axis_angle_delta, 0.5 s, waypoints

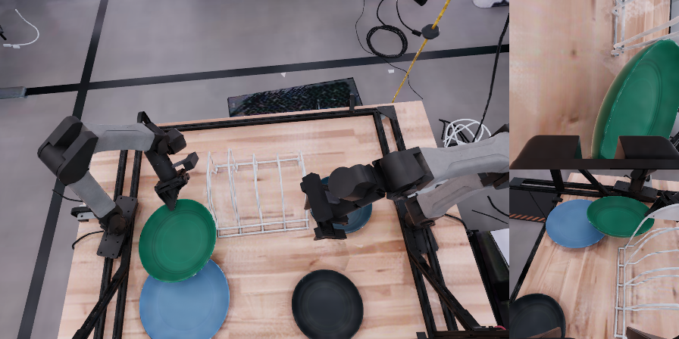R -71 -134 258, -16 72 -67, 98 21 -1, 74. L 53 288 55, -63 -35 -69, -72 -6 69, 6. Camera -298 -56 1028, 43 7 -90, 0 -100 -8

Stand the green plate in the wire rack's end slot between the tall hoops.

right position: 0.0 0.0 0.0
left position: -1.3 -2.4 13.4; rotation: -0.52 -0.83 -0.19 33.2; gripper: 0.0
